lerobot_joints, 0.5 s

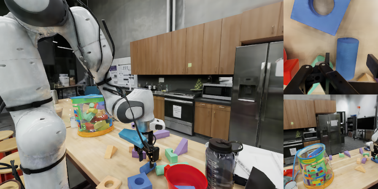R joints -18 -9 -13 -163 -4 156 -11, 316 -183 49, 1 -1 -100, 27 96 0, 66. Camera -178 -470 452, 85 51 -15, 51 -86 -3
{"j1.pos": -18.0, "j2.pos": -8.9, "j3.pos": -13.1, "j4.pos": -163.1, "j5.pos": -4.3, "j6.pos": 155.7, "j7.pos": -11.5, "grip.pos": 75}

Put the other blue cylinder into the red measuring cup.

{"j1.pos": -16.7, "j2.pos": -2.2, "j3.pos": -13.3, "j4.pos": -162.6, "j5.pos": 0.0, "j6.pos": 161.0, "j7.pos": -14.1, "grip.pos": 74}
